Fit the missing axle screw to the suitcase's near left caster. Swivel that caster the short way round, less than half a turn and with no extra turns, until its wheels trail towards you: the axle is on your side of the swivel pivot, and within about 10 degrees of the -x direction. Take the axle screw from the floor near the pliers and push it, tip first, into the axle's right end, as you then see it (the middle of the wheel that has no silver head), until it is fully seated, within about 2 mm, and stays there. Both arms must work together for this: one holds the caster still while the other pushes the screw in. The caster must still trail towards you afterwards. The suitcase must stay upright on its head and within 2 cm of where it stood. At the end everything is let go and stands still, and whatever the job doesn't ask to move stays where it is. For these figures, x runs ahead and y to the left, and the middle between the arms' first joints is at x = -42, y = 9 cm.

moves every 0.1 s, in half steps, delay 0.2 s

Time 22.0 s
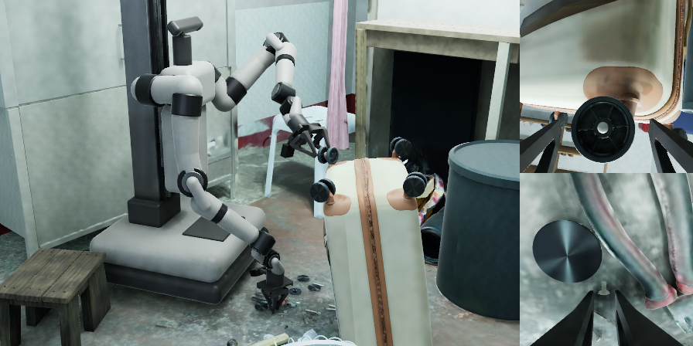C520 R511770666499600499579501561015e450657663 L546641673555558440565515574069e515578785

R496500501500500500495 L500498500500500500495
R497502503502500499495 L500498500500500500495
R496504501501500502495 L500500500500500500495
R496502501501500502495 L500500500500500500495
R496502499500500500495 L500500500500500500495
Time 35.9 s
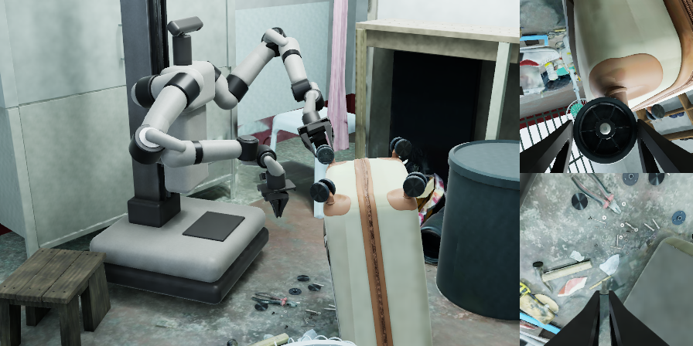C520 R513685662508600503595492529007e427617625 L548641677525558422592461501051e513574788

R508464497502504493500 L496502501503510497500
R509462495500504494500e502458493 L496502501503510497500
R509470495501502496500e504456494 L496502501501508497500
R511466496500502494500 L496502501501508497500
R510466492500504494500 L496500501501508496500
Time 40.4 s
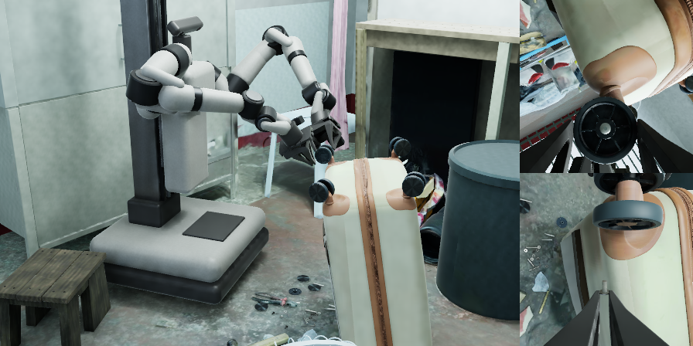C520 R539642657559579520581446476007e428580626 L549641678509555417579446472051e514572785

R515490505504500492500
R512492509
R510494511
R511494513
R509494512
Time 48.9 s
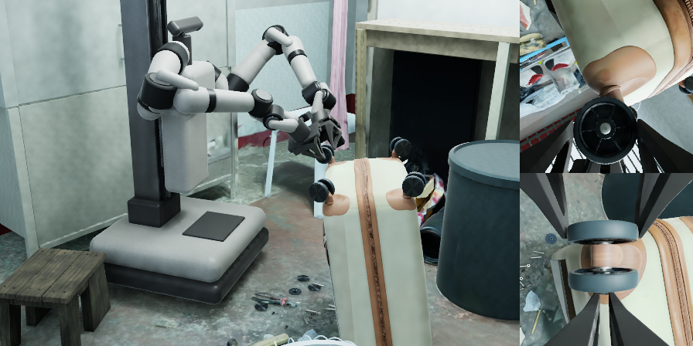C520 R546641667563575521577443473007e436582626 L549641678509555417579446472051e514572785

R498498507
R498498507
R499498504
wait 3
R501500502
R501500504
R502500506
R502500506
R501500504
R501500504
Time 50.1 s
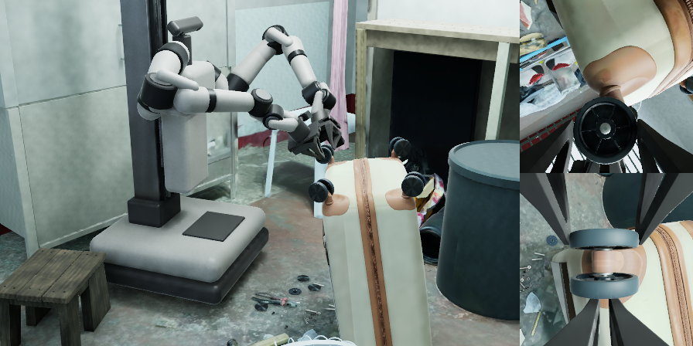C520 R546641668563575521578443473007e436582626 L549641678509556417579446472051e514572785

R501500504
R501500504
hold
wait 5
R501500502500500500515
R500502500500500500515
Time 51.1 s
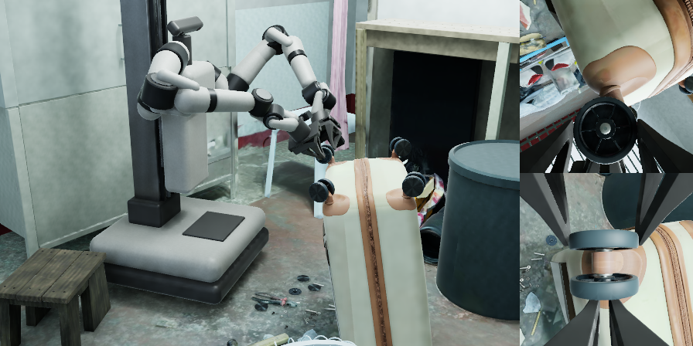C520 R546641668563575521577443473007e437583626 L549641678509555417579445472051e514572785

R497502492500500500510
R491504488
R489504483
R490504478
R491504476
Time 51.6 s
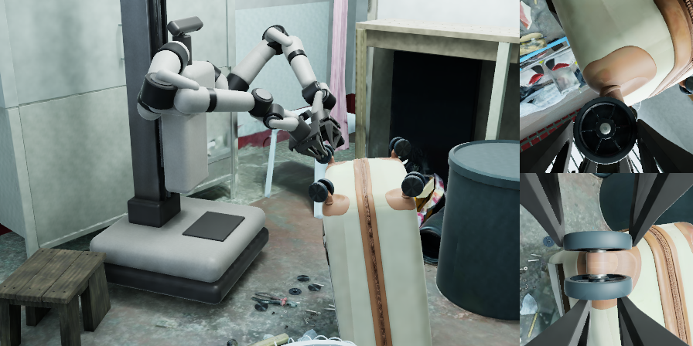C520 R546640668564574522577441474021e436582626 L549641678509555417579446472051e514572785

R491504476
R492506471
R492506471497504503500
R493506470497504503500
R493504470
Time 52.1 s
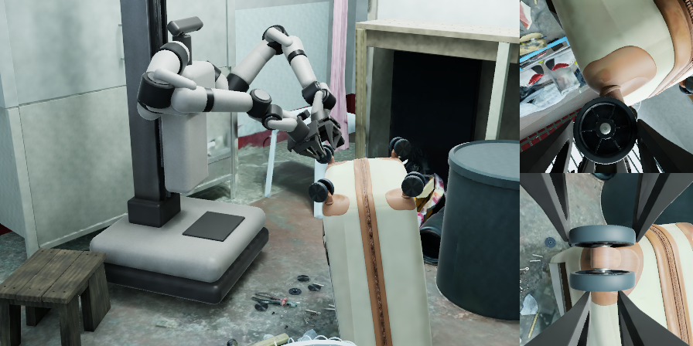C520 R545640667563574523577442474021e435582626 L549641678509555417579446472051e514572785

R493502470
R493504469496506501500
R493504470
R495504468
R495502468
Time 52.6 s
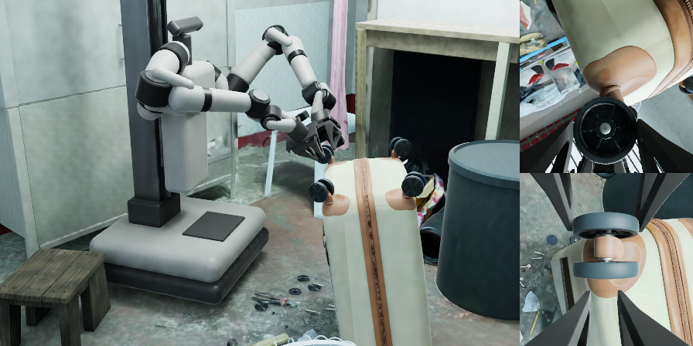C520 R544641665563574523578442474021e433581626 L549641678509555417579446472051e514572785

R493504470
R497504474
R497504475
R498504477
R498504477
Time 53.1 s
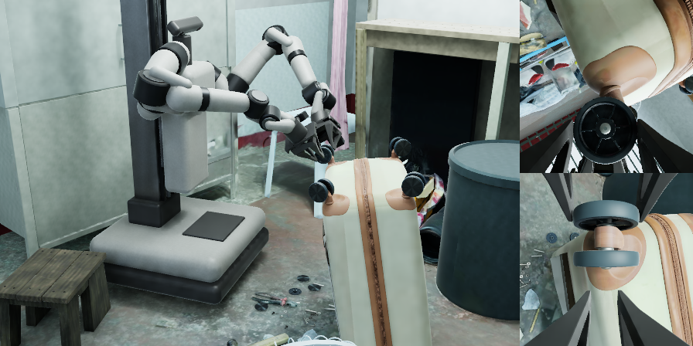C520 R543641664563574523577442474021e432580626 L549641678509555417579446472051e514572785

R498504477
R498502484
R498500490
R500500494
R501500496
hold
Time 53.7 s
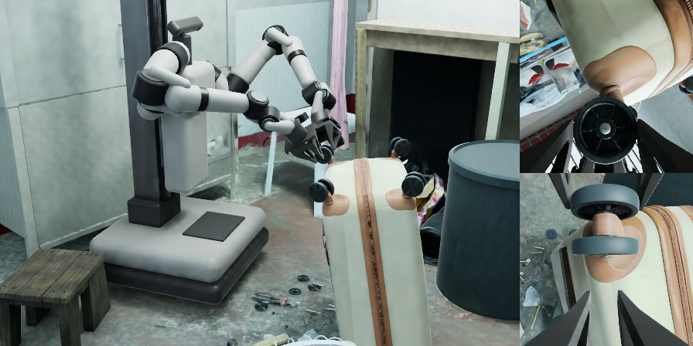C520 R543641662563575521577442473021e431580626 L549641678509555417579446472051e514572785

hold
L500500500500500500530
L500500500500500500530
L502498499499500498520
L504494501
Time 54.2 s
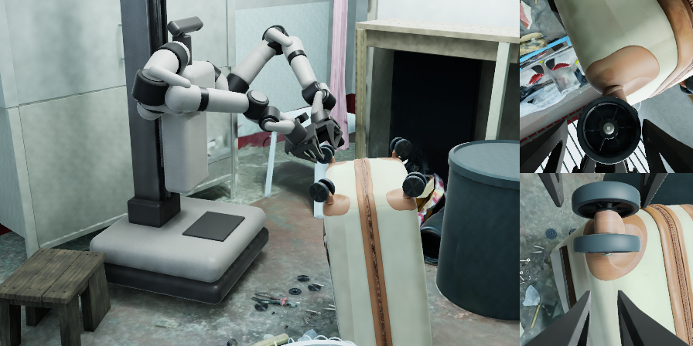C520 R543641662563575521577442473021e431580626 L549641678509556417579446472068e514572785

L504494501
L504496499
hold
L502486516
L500474534
L497446556
L497424569
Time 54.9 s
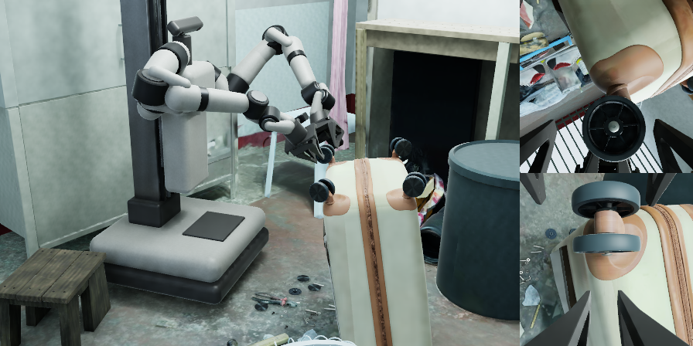C520 R543641661563575521577442473021e431580626 L548641680508556417579446472079e513572787

L501442544
L503472514e485482512
Le497486492
L496504499
hold
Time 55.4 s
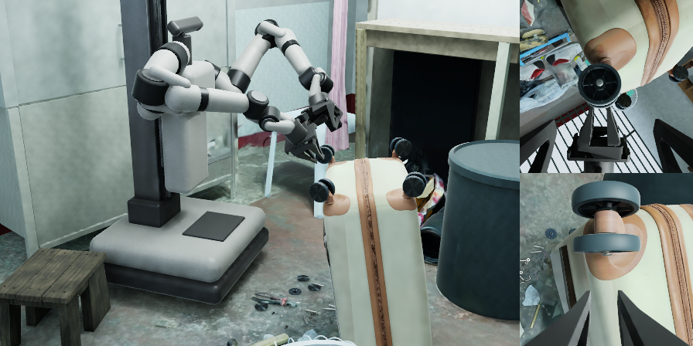C520 R543641661563575521577442473021e431580626 L548631690509555417579446473079e507568797

hold
hold
hold
hold
hold
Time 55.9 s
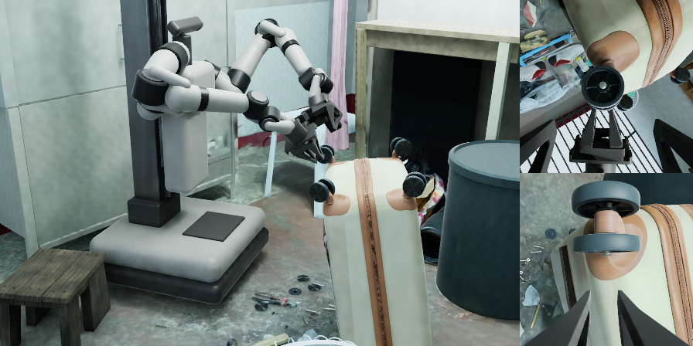C520 R543641661563575521577442473021e431580626 L548631690509555417579446472079e507568797

hold
hold
hold
hold
hold
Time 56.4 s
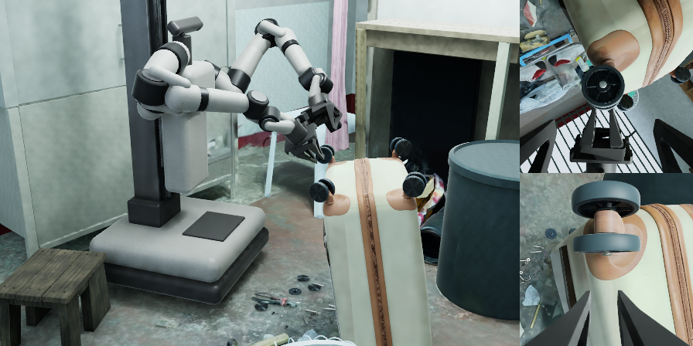C520 R543641661563575521577442473021e431580626 L548631690509555417579446472079e507567797

hold
hold
hold
hold
hold
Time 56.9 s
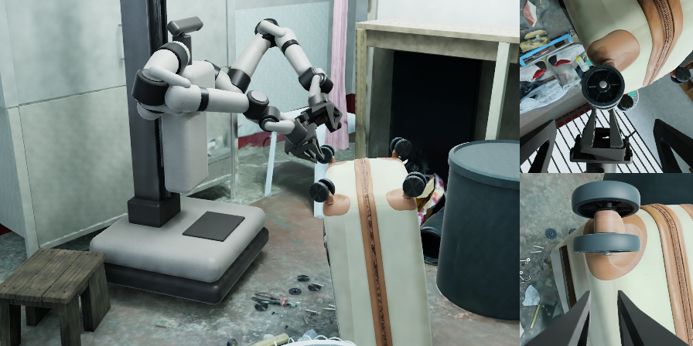C520 R543641661563575521577442473021e431580626 L548631690509555417579446472079e507567797

done
